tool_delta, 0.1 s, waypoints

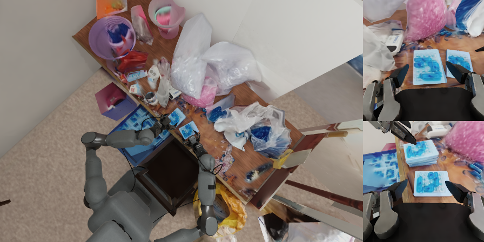R 55 1368 108, -34 69 64, 88 0 47, 96. L -54 1340 217, 51 70 49, 70 -1 -72, 89. Camera 1436, 1 99 15, 100 -1 0

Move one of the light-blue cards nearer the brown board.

R500504513500500500499 L501497506501501501499
